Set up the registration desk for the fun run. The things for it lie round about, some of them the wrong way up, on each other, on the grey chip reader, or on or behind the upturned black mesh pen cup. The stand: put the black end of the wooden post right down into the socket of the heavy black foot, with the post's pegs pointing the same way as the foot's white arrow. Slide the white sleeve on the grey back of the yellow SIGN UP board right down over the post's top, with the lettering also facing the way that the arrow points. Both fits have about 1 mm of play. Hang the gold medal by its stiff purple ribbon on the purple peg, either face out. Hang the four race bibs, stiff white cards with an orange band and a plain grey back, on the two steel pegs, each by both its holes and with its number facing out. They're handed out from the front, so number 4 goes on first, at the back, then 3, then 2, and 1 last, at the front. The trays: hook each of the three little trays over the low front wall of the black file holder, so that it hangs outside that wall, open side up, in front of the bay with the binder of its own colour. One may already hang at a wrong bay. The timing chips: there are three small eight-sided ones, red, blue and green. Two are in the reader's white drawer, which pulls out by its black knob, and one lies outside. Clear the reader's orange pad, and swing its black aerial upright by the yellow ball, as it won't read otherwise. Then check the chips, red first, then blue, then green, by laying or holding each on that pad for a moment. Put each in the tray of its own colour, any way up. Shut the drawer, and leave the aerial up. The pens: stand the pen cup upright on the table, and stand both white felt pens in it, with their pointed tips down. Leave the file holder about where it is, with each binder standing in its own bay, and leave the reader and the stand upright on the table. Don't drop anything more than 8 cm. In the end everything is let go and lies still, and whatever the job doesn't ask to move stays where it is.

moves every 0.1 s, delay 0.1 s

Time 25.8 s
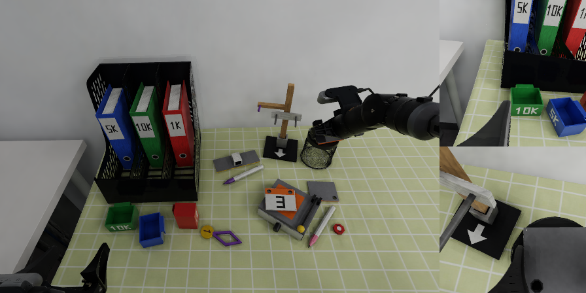C548 R566621369490582556599500517072 L433608291501529596600492501076

R488458482497504510500 L513434527519506497500
R475460464494508520500 L529426532521513495500
R464464451490511528500 L541425533521519494500
R456470440487512534500 L557434528518525491500
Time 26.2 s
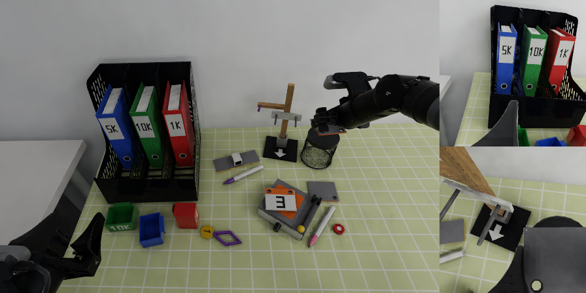C548 R561610363483582555599512512072 L439591299511513599599491490075

R452473434484512536500 L567441524515530489500
R452473432483512537500 L569454515511532489500
R467481452488508525500 L555471506506527492500
R468480452487507525500 L564478499502533492500
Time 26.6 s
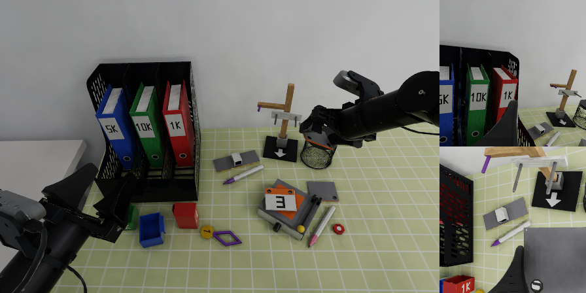C548 R547600344459578548587549494072 L458574306539496592591484461075

R466477446486506528500 L570485493498537491500
R460470435483507534500 L577487488495541489500
R459466430481505537500 L575494478491543489500
R460463429480504538500 L571500472488543490500
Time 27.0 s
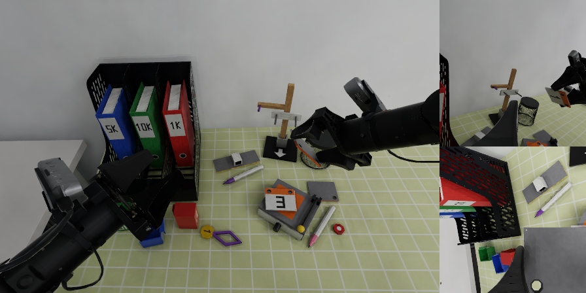C548 R535591328440568542567572480072 L480570304571493570567475430075

R465463430480502537500 L562505468486540491500
R469463432480501535500 L554507467485537493500
R477470445483499529500 L545504477488527495500
R482477456486498523500 L540499486492518496500
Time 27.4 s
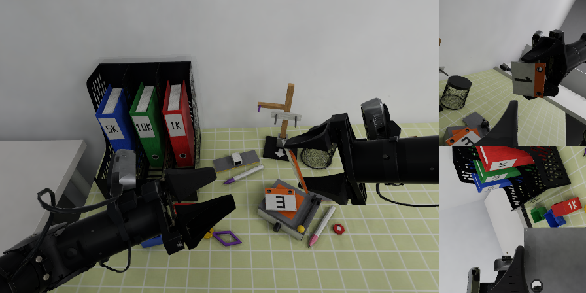C548 R525579308419546536533587462072 L499574295594496535530457415075

R489485469490498516500 L530497495496509497500
R492489476493498511500 L522496501498503498500
R495494483495498506500 L512496503
R497497488497498503500 L506497504
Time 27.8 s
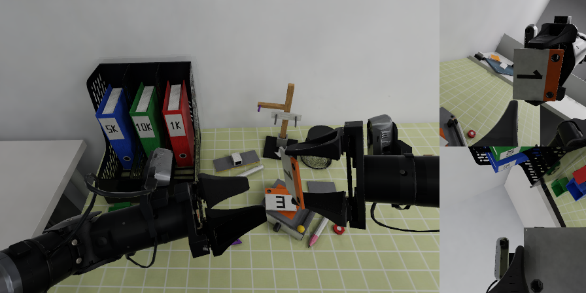C548 R521573300412535533518587455072 L509574292597495523518452414075

R498500491498498502500 L503499504
R498501492498497502500 L502499503
R498501493498497501500 L502499503
R498501493499497501500 L501499503
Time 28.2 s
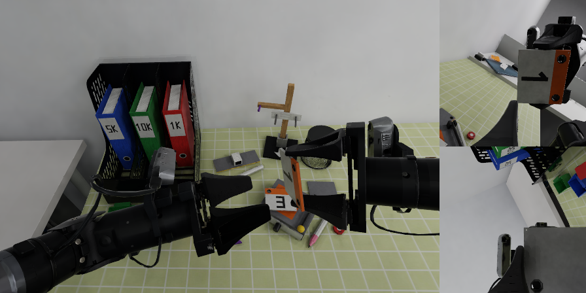C548 R521572299411533531516587454072 L510573292597495524518452414075

R499501495 L501499503
R499501497
R500500498
hold
